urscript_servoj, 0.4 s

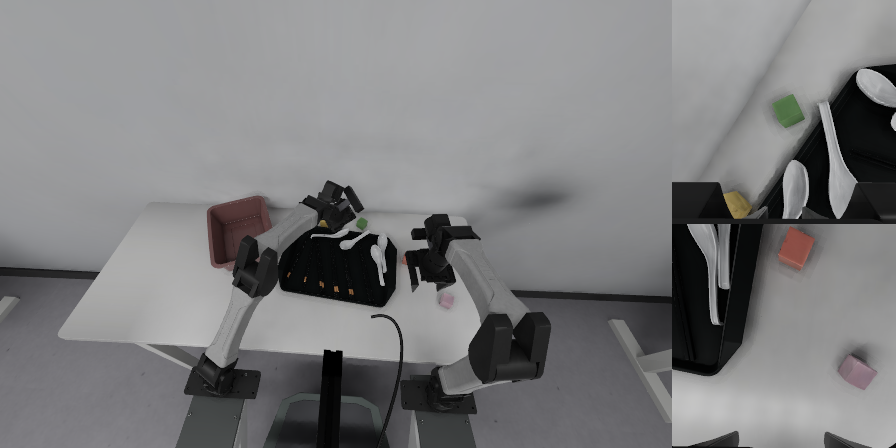R joints 6 90 76 -69 0 0, 259 -272 144, 14 2 -99, 10 -99 0, 74. L joints -29 139 128 -38 9 32, 527 4 94, 49 -45 -75, -83 -50 -24, 29. Camera -100 -10 883, 62 2 -78, 6 -100 2
servoj([0.1075, 1.5687, 1.3344, -1.2014, 0.0009, 0.0021]) # right
rq_move(2) # right
servoj([-0.5039, 2.4340, 2.2390, -0.6677, 0.1526, 0.5582]) # left
rq_move(156) # left

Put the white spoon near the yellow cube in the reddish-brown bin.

servoj([0.1075, 1.5687, 1.3344, -1.1979, 0.0009, 0.0021]) # right
servoj([-0.5139, 2.4630, 2.2263, -0.6958, 0.1634, 0.5733]) # left
rq_move(150) # left
